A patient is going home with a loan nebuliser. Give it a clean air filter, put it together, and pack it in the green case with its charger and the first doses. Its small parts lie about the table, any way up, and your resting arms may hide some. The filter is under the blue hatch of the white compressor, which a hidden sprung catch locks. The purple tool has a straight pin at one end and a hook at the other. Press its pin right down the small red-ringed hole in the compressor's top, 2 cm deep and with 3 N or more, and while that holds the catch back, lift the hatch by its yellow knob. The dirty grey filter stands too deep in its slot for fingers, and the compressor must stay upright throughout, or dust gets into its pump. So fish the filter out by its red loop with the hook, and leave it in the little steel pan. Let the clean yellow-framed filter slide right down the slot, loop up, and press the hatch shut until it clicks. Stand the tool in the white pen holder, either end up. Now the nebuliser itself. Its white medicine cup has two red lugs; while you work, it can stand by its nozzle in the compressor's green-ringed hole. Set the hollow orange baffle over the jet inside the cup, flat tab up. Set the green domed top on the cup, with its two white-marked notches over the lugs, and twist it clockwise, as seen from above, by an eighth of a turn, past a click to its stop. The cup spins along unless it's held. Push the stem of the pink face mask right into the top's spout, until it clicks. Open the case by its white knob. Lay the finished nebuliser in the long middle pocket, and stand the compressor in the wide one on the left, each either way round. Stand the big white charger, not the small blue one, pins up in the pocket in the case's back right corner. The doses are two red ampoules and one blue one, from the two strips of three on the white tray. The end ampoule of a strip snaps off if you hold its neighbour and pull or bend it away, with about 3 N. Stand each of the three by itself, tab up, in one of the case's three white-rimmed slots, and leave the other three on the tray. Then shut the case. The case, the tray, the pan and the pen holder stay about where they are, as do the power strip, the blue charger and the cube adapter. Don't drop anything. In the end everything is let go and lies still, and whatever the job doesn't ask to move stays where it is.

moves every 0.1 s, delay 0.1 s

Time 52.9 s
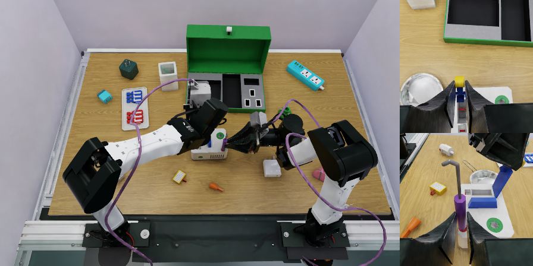C560 R524709361400498497497497600013 L502704384496550587600500505012

R500497499 L502505508
R501497499 L502505508
R500497499 L502505507
R500497499 L502505505
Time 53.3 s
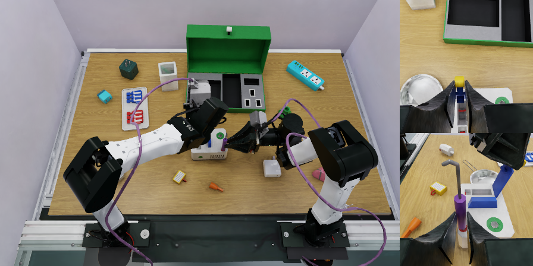C560 R524709361400498497497498600013 L502704386496550586600500505012

R500497498 L502504503
R500497499 L502504502
R500497499 L502503501
R500497498 L502503500
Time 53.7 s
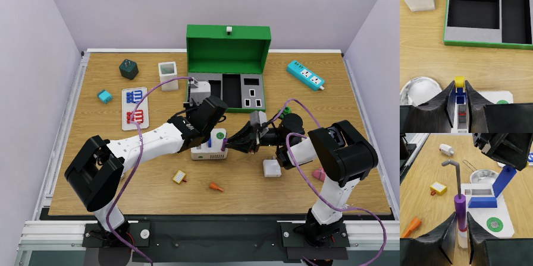C560 R524709361400498497497498600013 L502704387496550587600500505012

R500497499 L502503499
R500497498 L502502498
R500497498 L502502498
R500497498 L502502498
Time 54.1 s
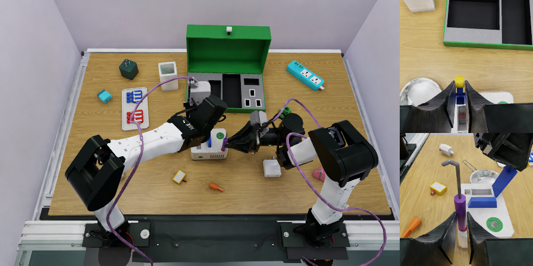C560 R524708361400498497497498600013 L502704387496550587600500505012

R500498498 L502502498
R499499498 L502502498
L502502498
L502502498
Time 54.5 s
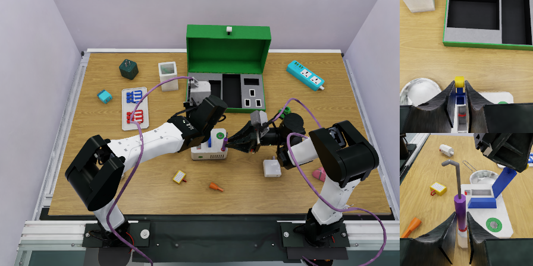C560 R524708361400498497497497600013 L502704387496550587600500504012

L502502498
L502502498
L502502498
L501502498
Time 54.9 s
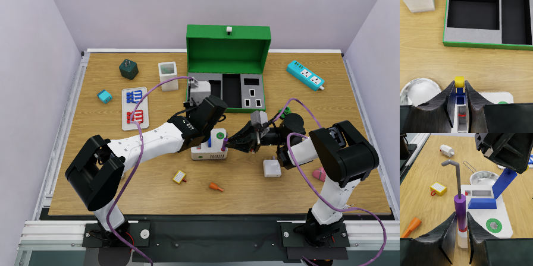C560 R524708361400497497497496600013 L502704387496550587600500504012

L501502498
L500502499
L500502499
L500502499499501500521
L500502499499501500521
L500502499499501500519
L501501498
